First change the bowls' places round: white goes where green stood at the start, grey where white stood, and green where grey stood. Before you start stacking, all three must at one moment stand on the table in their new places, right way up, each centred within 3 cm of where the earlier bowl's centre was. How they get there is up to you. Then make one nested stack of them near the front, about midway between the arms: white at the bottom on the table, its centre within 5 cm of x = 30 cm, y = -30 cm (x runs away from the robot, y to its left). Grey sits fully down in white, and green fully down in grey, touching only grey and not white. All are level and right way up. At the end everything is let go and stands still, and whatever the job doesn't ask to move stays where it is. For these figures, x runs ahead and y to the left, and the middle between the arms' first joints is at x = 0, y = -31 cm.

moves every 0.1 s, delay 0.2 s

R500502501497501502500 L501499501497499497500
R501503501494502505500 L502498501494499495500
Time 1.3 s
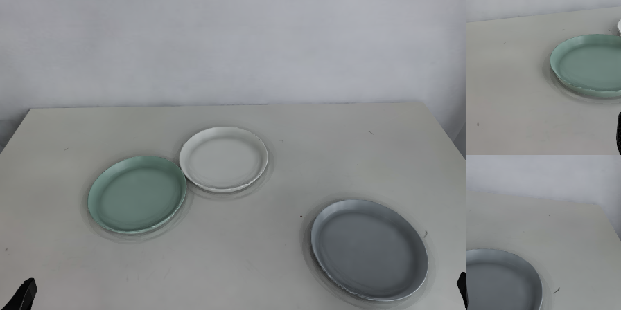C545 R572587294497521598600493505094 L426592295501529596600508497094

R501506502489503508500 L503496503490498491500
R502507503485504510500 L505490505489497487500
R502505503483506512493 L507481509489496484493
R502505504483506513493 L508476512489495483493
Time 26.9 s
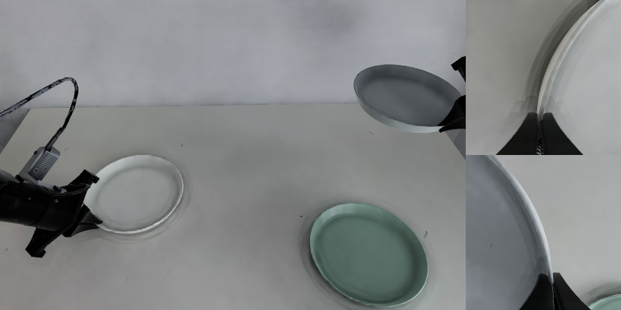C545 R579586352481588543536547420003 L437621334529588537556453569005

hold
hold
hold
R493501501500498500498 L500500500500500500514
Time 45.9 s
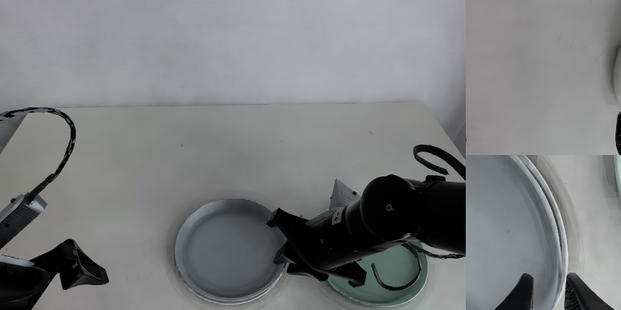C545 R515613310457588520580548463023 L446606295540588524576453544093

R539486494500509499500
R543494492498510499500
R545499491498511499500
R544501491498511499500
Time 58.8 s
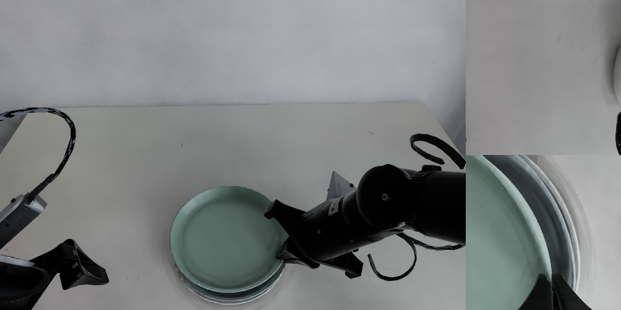C545 R514613313456588521580548463004 L446606295540588524576453544093

R501502499
hold
hold
hold
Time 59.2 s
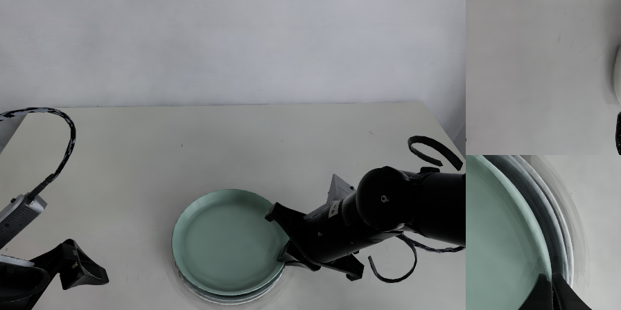C545 R515614312457588520580547463004 L446606295540588524576453544093

hold
R500499499500500500515
R500499499500500500515
R500499499500500500511
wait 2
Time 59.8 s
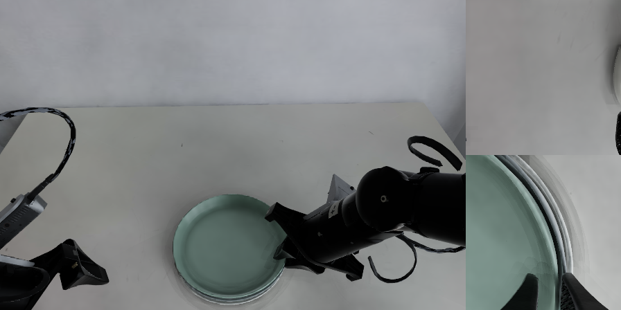C545 R515614312457588520580547462017 L446606295540588524576453544093

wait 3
R502494498
R504489497
R507480496500500500505
R509474497500500500505
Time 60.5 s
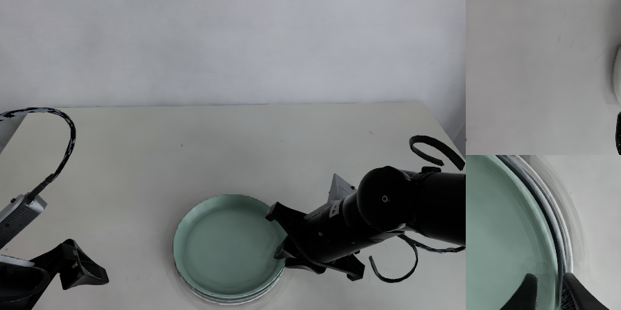C545 R515613312457588520580547462017 L446606295540588524576453544093

R509467498500500500511
R508464500500501500509
R508463500500501500534
R507464500500501501530
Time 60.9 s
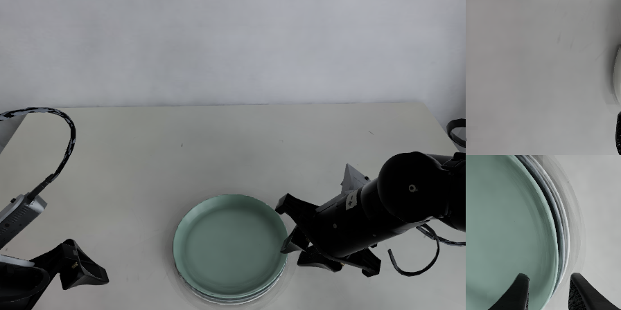C545 R517605310457588519580547463028 L446606295540588524576453544093

R506467500500501501540
R504471501500500500536
R503476502500501500523
R503480502501501500506
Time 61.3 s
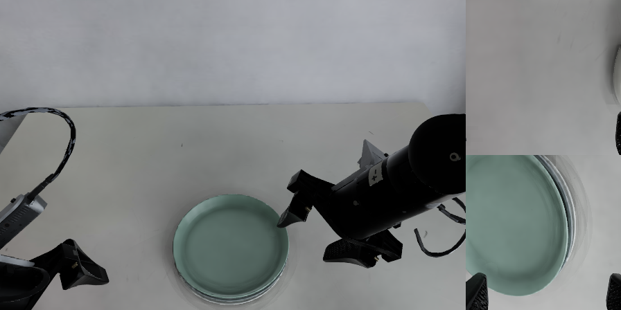C545 R520594309457588519580547463079 L446606295540588524576453544093

R502487503
R500493503
R499497504
R499497504
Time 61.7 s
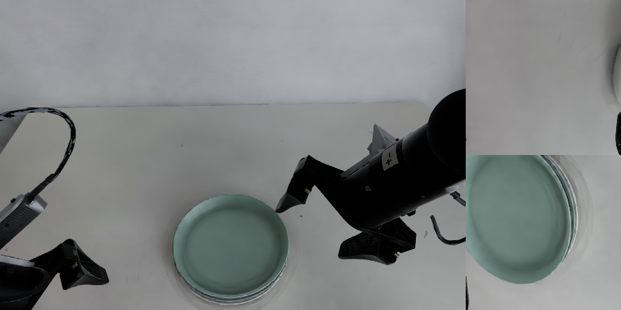C545 R521589309458589519580546463093 L446606295540588524576453544093

R499497504
R498498504
R499498504
R499499503
R499500502
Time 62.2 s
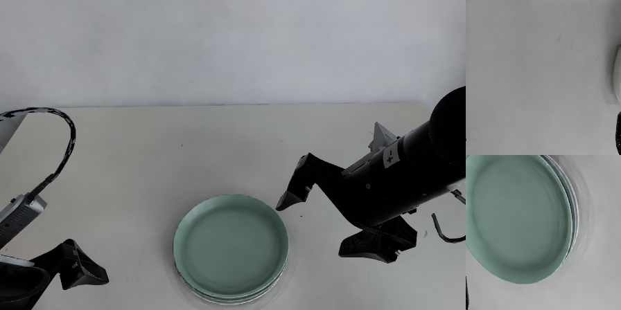C545 R521588309458588520580547463093 L446606295540588524576453544093

hold
hold
hold
hold
hold
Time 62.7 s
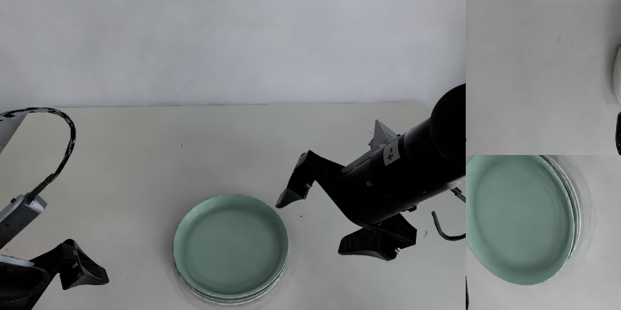C545 R521588309457588520580547463093 L446606295540588524576453544093

hold
hold
hold
hold
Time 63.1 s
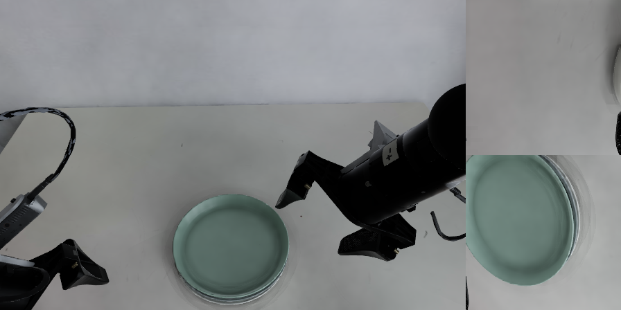C545 R521588309458588520580547463093 L446606295540588524576453544093

hold
hold
hold
hold
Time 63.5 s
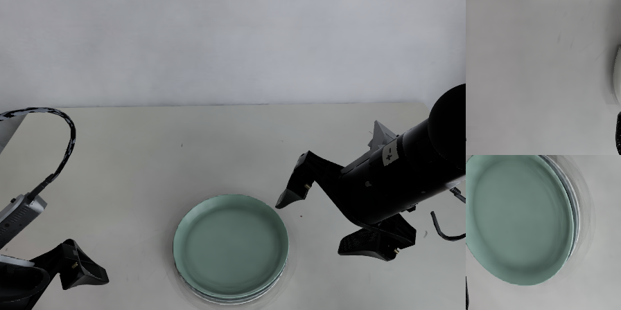C545 R521588309458588520580547462093 L446606295540588524576453544093

hold
hold
hold
hold
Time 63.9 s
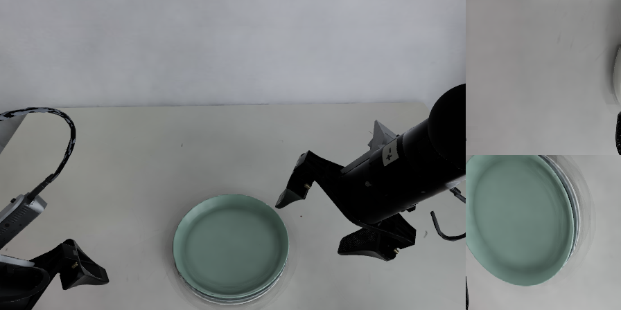C545 R521588310458588520580547463093 L446606295540588524576453544093

done
